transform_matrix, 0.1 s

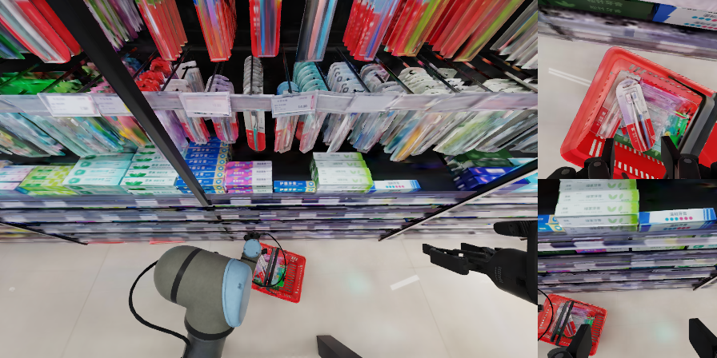R 373 -411 1066, 49 0 -87, 1 -100 1, 87. L 474 77 394, 10 1 -100, 17 -99 1, 46. Camera 289 4 1507, 54 -1 -84, -1 -100 0
right matrix: 0.872 0.014 0.489 0.373 0.017 -1.000 -0.003 -0.411 0.489 0.011 -0.872 1.066; gripper: 0.087
left matrix: 0.980 0.172 0.097 0.474 0.172 -0.985 0.006 0.077 0.097 0.011 -0.995 0.394; gripper: 0.046

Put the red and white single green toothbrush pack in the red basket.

left matrix: 0.974 0.121 0.193 0.476 0.121 -0.993 0.013 0.073 0.193 0.011 -0.981 0.474
